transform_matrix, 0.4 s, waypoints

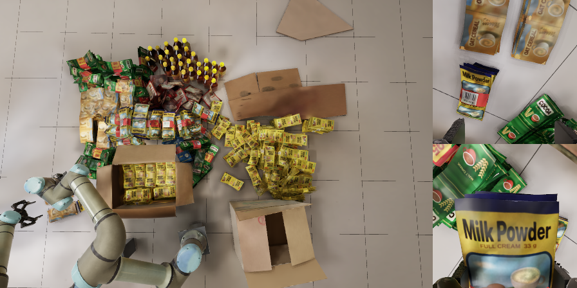R 488 392 293, -6 17 -98, -93 -36 0, 77. L 394 604 282, 12 -37 -92, 95 30 0, 87. Camera 424 -480 1550, 10 -2 -100, -21 -98 0
right matrix: 0.356 -0.932 -0.065 0.488 -0.917 -0.361 0.170 0.392 -0.182 -0.001 -0.983 0.293; gripper: 0.077
left matrix: -0.276 0.954 0.118 0.394 0.880 0.301 -0.369 0.604 -0.387 0.002 -0.922 0.282; gripper: 0.087

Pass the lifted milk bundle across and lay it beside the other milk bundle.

right matrix: 0.334 -0.940 -0.068 0.484 -0.924 -0.341 0.172 0.406 -0.185 0.005 -0.983 0.271; gripper: 0.037
left matrix: -0.301 0.942 0.148 0.444 0.840 0.336 -0.426 0.508 -0.451 -0.004 -0.892 0.325; gripper: 0.088
